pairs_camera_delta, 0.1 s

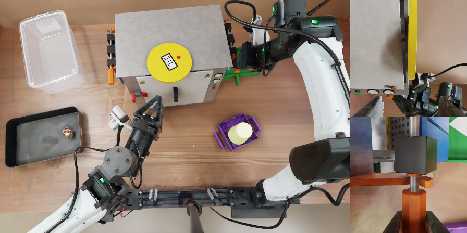R 190 -159 621, -42 3 91, 91 4 42, 16. L -45 -34 536, 39 -88 27, -2 -30 -95, 44. Camera 783, -1 -30 -96

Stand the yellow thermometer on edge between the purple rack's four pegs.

R: position x=+0 y=+0 z=+0 grip=-16 | L: position x=-2 y=-2 z=+0 rotation rx=+0.3 ry=-0.4 rz=-0.4
